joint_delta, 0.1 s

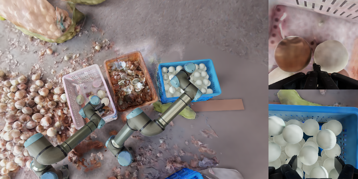R joints 29 -51 36 -77 -90 -53, 482 -904 331, 1 -1 -100, 13 99 -1, 76. L joints 34 -58 84 -112 -88 -75, 483 -158 79, -3 9 -100, -33 94 10, 0. Camera 110 -401 1612, 30 -9 -95, -25 -97 1

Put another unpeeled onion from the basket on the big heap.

R500500500500500500499 L497490511501500498499
